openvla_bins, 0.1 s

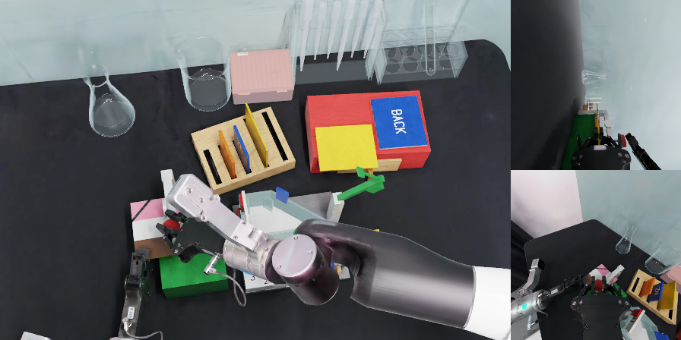R -126 79 972, -75 -18 64, 50 -79 36, 17. L -179 137 1049, 10 -91 41, 0 -41 -91, 4. Camera 1084, 0 -42 -91

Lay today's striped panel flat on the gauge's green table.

127 128 128 128 128 128 66 128 128 129 128 128 128 0
